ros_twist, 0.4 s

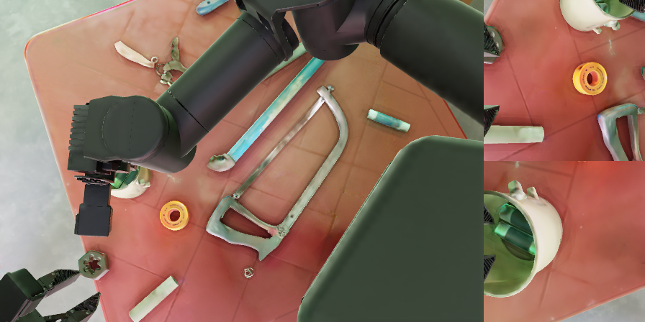R 486 69 114, 23 -1 -97, 77 62 18, 28. L 352 254 146, -2 -50 -86, -100 3 0, 46. Camera 169 61 836, 18 -21 -96, -75 -66 0

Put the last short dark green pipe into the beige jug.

right_twist: {linear: {x: -0.073, y: -0.089, z: 0.035}, angular: {x: 0.22, y: 0.00, z: -0.25}}
right_gripper: {position: 0.028}
left_twist: {linear: {x: 0.000, y: 0.000, z: 0.000}, angular: {x: 0.00, y: 0.00, z: 0.00}}
left_gripper: {position: 0.046}
